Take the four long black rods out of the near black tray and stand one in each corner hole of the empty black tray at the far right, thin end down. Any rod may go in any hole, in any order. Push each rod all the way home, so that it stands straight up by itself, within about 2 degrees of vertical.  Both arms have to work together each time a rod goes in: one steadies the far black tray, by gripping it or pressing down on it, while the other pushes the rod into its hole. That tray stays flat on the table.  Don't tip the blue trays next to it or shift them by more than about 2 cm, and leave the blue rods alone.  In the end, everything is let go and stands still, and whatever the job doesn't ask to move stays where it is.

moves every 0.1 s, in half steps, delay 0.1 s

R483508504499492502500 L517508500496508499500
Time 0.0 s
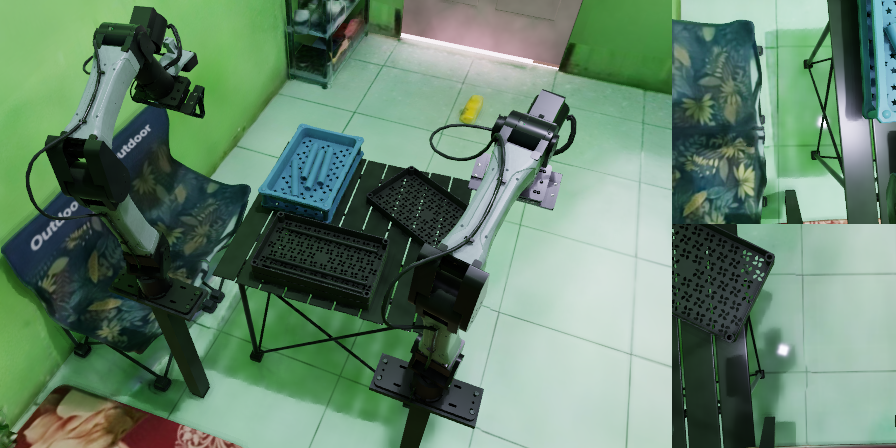C549 R581687428518588544593499463098 L417690494517589541593499464098

R469516507497486503500 L533514502494516500500
R431532516493466506486 L573532505486534499484
R399542523495450509486 L610546504479550498484
R370552527495434509480 L643556502476564495476
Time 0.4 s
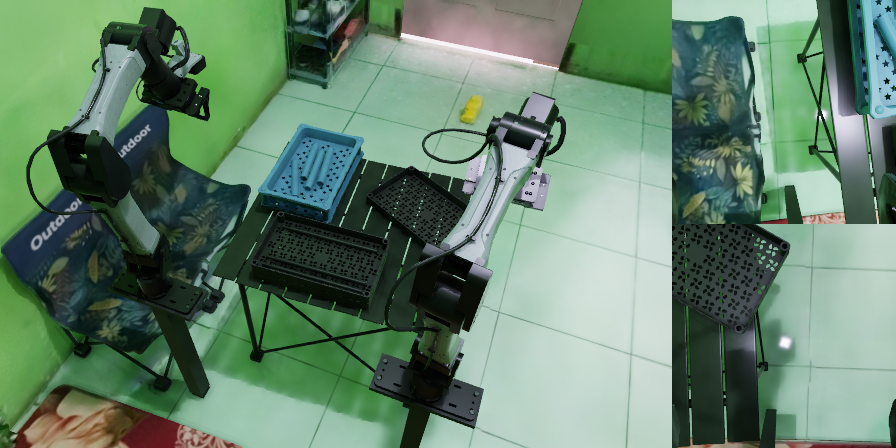C549 R573693431510591541597501475085 L425695494521592533588497453083

R354556527498426510487 L657554499479570494484
R347556529501422509480 L667546496485572490477
R347558529503422510487 L669542495488570487484
R347556529506422511480 L670544493492568486477
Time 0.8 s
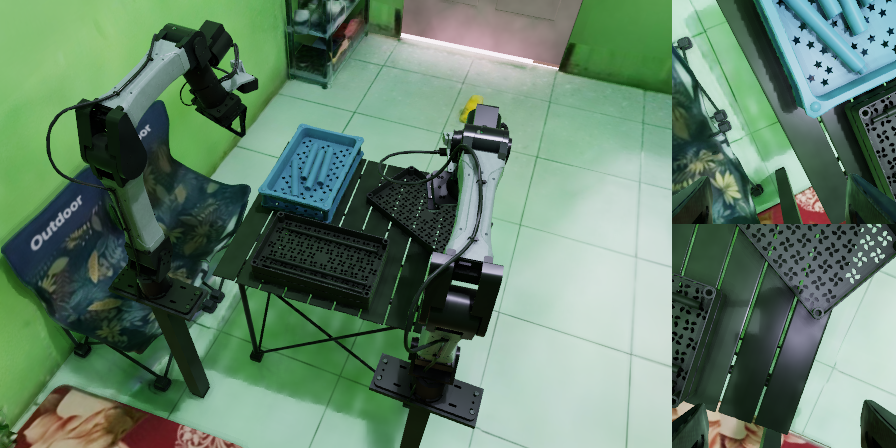C549 R549705434489593535599506515061 L449706494529595511566489426053

R346556526508422512486 L671546491493566484484
R345556524513422511480 L671548489498562482477
R343558523513422511487 L670548489500560478485
R342560520515424512483 L670550487503558475478
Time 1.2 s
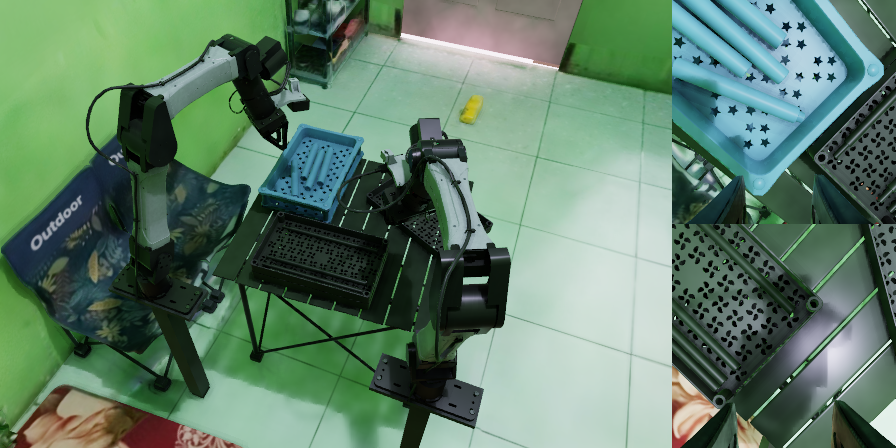C549 R525716436472592528584510553036 L475717493533594497539483409024

R342560520518426514489 L672550487506556474485
R340558515522430515494 L673554485509554471484
R339556513526432516500 L672554483512552470492
R345552513530438518500 L670556482512550468500
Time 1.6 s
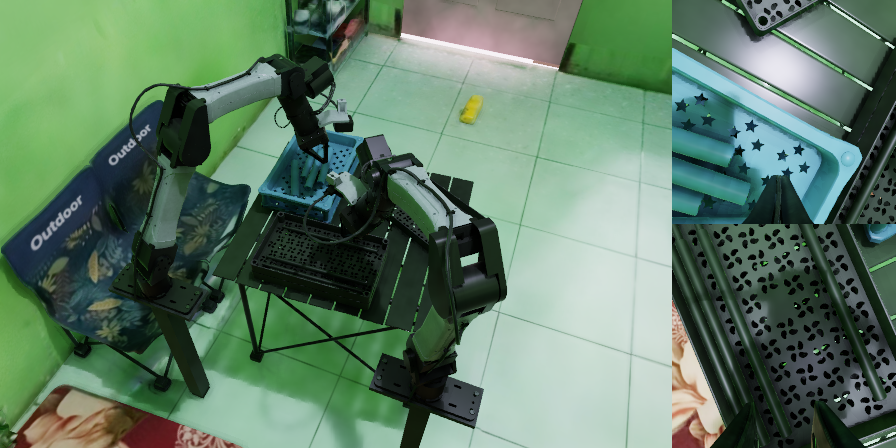C549 R500728436458589520558509581026 L500728491540591490512484402000

R353548514530442518500 L672556483516550465500
R387552516526456516500 L667556483516546463500
R414556516522468515500 L660556480517544462500
R451550511516482513500 L631558482516536465500
